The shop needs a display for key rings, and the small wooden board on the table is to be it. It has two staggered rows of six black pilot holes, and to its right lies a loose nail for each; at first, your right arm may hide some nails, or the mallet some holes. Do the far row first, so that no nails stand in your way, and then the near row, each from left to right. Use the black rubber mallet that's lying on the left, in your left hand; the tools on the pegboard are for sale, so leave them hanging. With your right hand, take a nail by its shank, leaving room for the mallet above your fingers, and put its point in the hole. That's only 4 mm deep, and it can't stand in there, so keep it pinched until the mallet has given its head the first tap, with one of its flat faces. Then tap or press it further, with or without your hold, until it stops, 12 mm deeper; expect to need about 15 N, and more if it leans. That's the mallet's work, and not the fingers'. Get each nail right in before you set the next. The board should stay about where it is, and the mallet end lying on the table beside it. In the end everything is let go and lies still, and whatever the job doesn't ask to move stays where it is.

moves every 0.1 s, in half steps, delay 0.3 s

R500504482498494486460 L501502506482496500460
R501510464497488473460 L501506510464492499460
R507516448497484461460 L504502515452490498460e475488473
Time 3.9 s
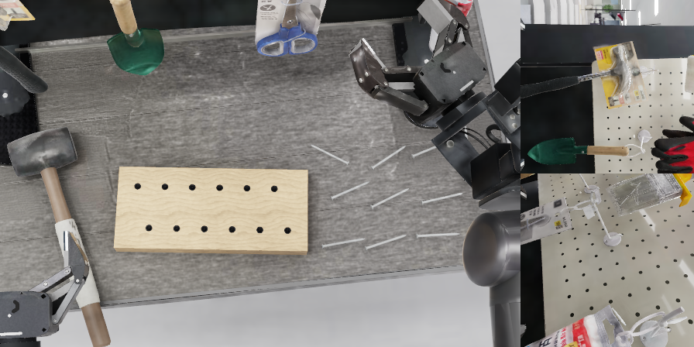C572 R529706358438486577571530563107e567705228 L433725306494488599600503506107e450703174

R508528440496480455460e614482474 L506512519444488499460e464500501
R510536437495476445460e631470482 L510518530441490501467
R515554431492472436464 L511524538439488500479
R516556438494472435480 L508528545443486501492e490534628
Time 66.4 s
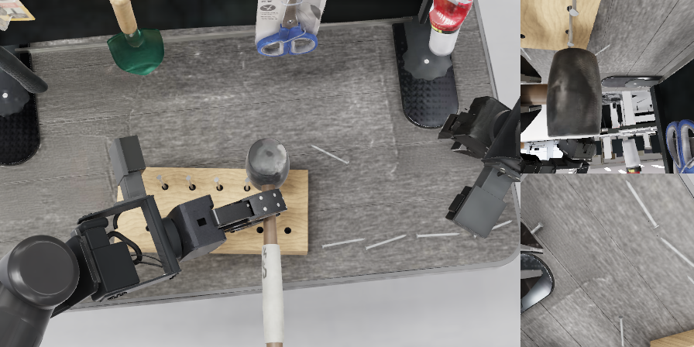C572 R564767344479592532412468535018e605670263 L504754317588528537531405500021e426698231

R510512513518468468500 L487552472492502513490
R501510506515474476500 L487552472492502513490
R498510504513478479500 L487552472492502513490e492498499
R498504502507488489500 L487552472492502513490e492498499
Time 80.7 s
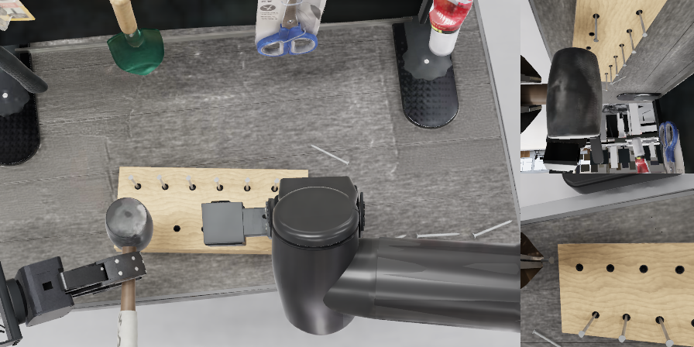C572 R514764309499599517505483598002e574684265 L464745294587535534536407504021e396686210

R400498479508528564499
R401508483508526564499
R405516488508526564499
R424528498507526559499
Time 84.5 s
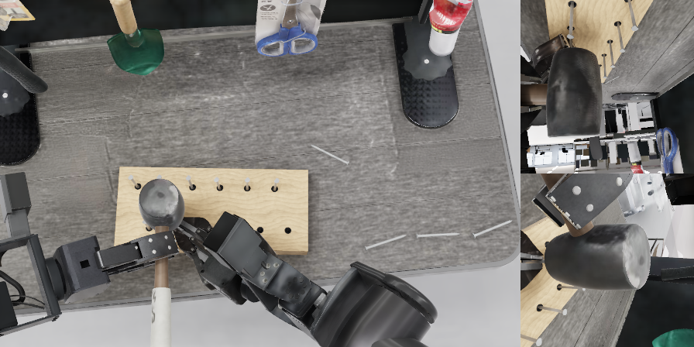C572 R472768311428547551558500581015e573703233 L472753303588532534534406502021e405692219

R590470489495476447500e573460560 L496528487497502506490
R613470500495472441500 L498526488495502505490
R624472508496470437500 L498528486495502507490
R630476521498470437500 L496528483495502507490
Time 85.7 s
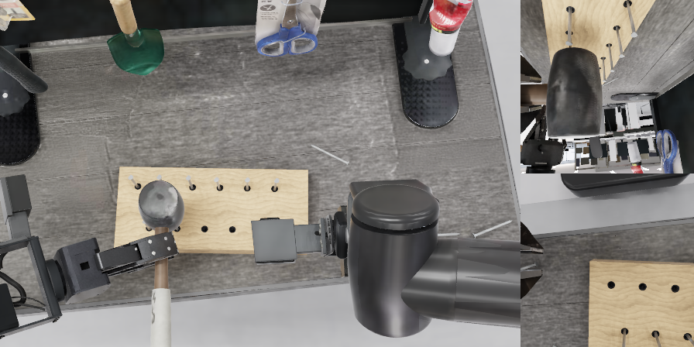C572 R533767306511599512489489599018e584674271 L472754303589531535533405501021e405692220

R507510523499480462500 L493544475493502509490
R498506518503488480500 L493542473493502509490
R495500511503494494500 L493542473493502509490
R499498506 L493542473493502509490
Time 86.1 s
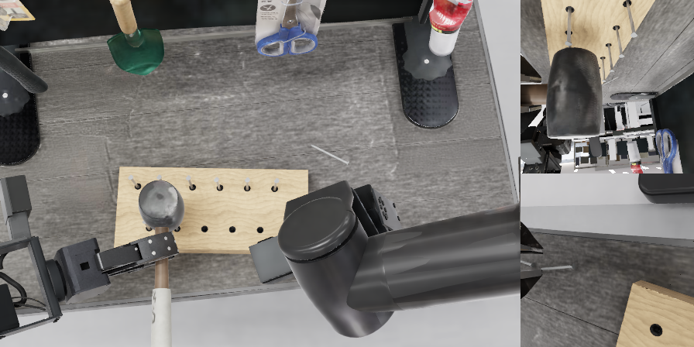C572 R541771309542590512471501596018e569668279 L472754303589530535532405500021e406692220

R501498506 L493542473491502511490
R499498506 L493542473491502511490
R499498506 L493542473493502511490
R499498504 L491542473493504509490
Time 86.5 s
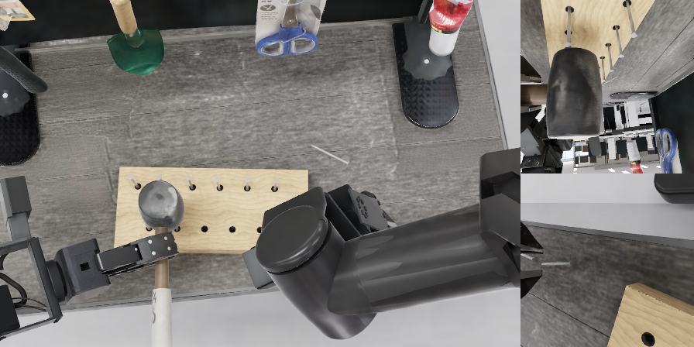C572 R540771309544588514468501595018e564667280 L472754303589530535532405500021e406692220

L491542473491504509490
L493542475491502511490
L493542475493502511490
L493542473493502511490
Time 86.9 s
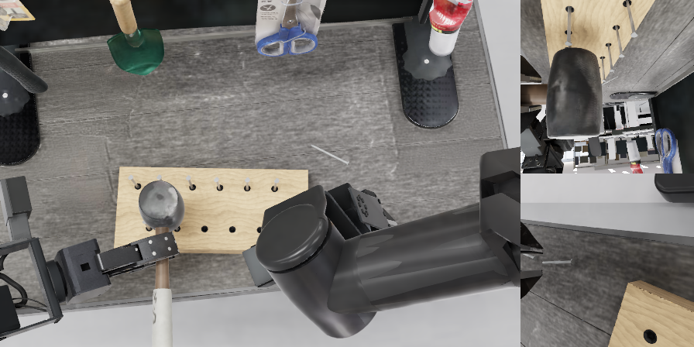C572 R540770310544588514468501595018e564667280 L472754303589530535532405500021e406692220

L491542473493502509490
L491542473491502509490
L491542473491504509490
R500516500 L494526483491504509490
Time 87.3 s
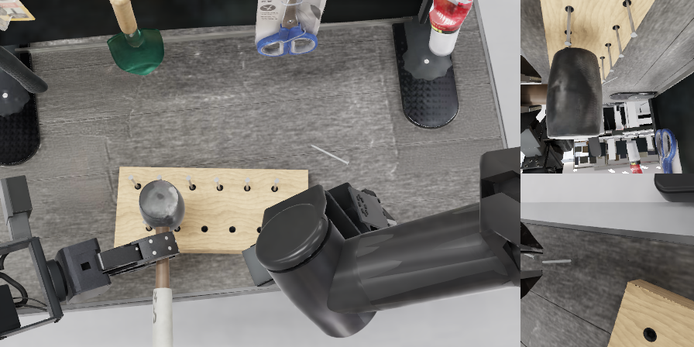C572 R540770310544588514468500595018e564667280 L472754303589530535532405500021e406692220

R500530500 L497510494493502511490
R502534496 L498498500495502509490
R501530494500498500500 L499486504495502505490
R501522494 L499478504
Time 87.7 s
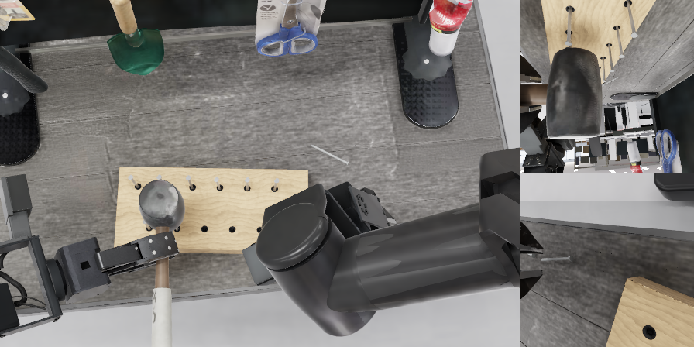C572 R540773311544588515468500595018e564668279 L472753304588533534534406502022e405692220

R501518490 L499472504
R501512494 L500482502
R499506496 L500496498
hold
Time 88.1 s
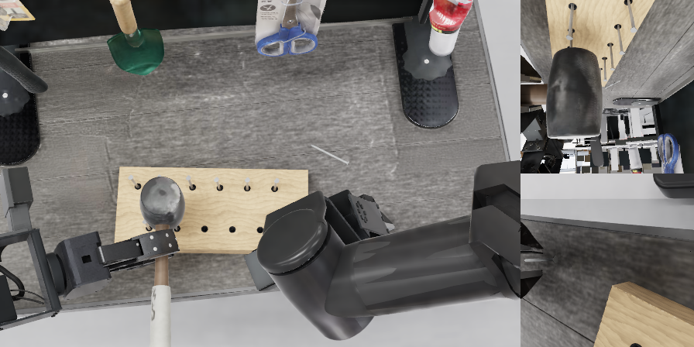C572 R540777310544588516467500594018e563671278 L472750304587536533537407504021e404691220

R499502496
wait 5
R500500498498500500481 L500496498
R500500500498500500481 L501492496
R500500502500500500489 L501486490
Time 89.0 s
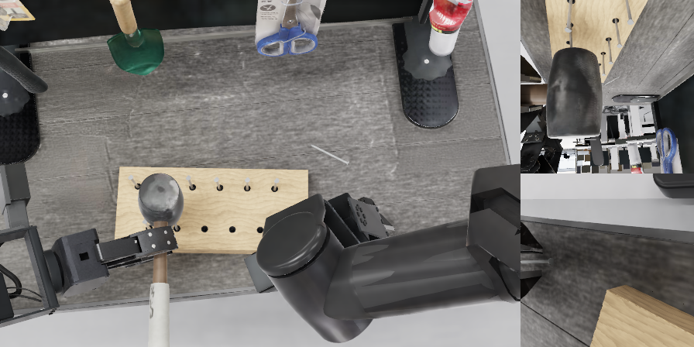C572 R540778310544588516467500595018e562672277 L472749304588536532536407504021e404691220

L502484484
R498484500502508514500 L501486476
R496468499504514529500 L501488474
R486452498506524545499 L502490472
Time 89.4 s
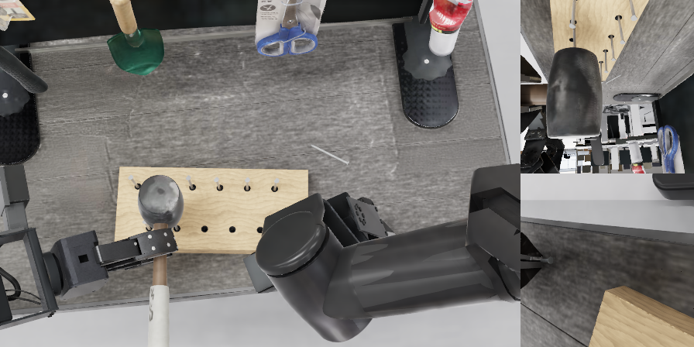C572 R540778310544588515467500595002e565672277 L472747302588536532537407504021e402690218

R472446494509528556499 L504490472
R449448489508532562499 L503494474
R435456486506534563499 L503494478
R415466483506532563499 L500496486
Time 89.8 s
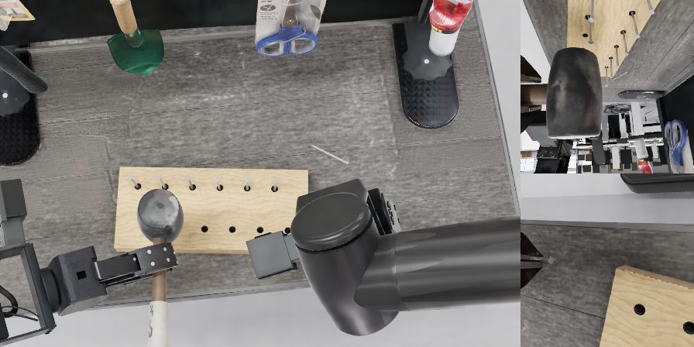C572 R534769310518597516481487597002e579672274 L473745297588536532537407504021e400690213

R406476480506532563499 L499498494
R396488481506532565499e513582399
R395496483504532565499
R397510483504530563499
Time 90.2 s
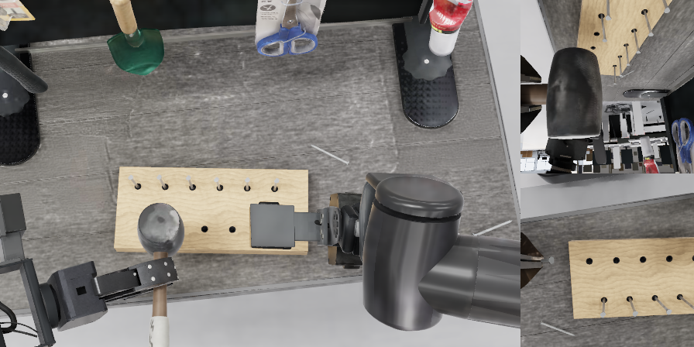C572 R516760309477594524511478597002e592681261 L473745293588536532537407504021e399689210

R401516489504530563499
R416528497502530561499
R429534505503528557499
R455538508500524544499
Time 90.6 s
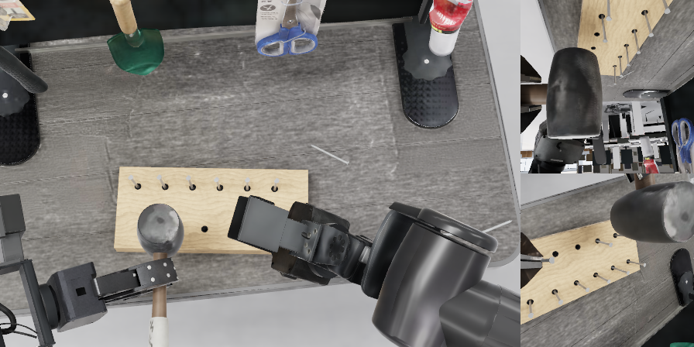C572 R494758309443573539540483590002e590694243 L473744294588536532537407504021e399689209

R469536508499518536499
R487522508499510520499
R498514500499504504499
hold
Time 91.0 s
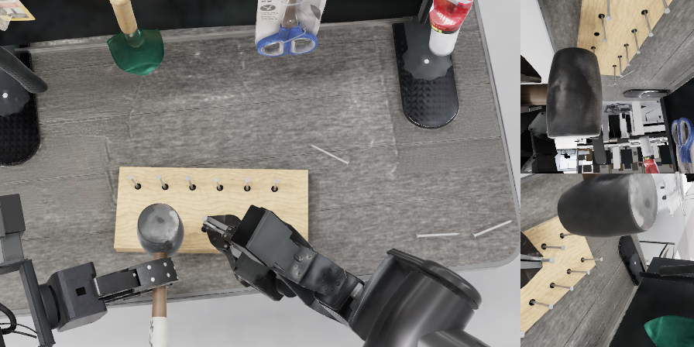C572 R482763312429548551558498582002e583701232 L473744294588536532537407504021e399689209

hold
hold
hold
hold
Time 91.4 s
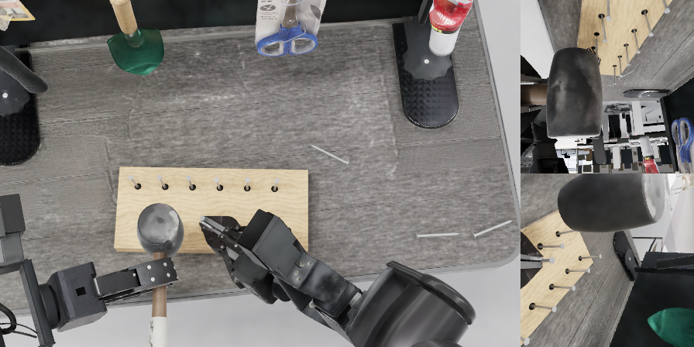C572 R482764312429547552559500581002e580703230 L473744294588536532536407504021e399689210

R498502502 L507500507
R498504502 L512502514
R498508502 L528506530
R500512500 L541512542
R500512500 L541514544500502498490
R502512500 L533518539
R502508502 L518526518
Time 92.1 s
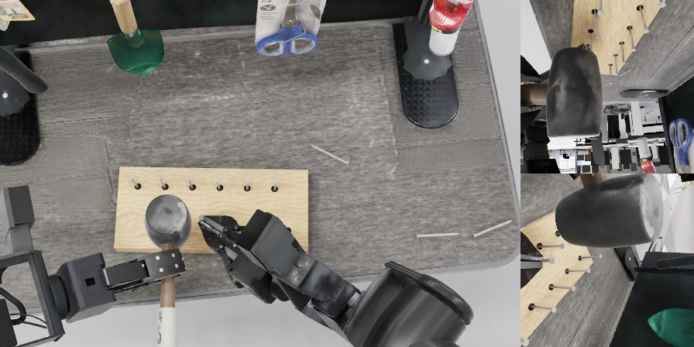C572 R481766312429547552559500581002e579703231 L477746299587536533536407504021e402691214

R500508500 L508528501
R500506500 L497532490
R500504500e502496512 L496532487
R500506500e504496513 L498532488
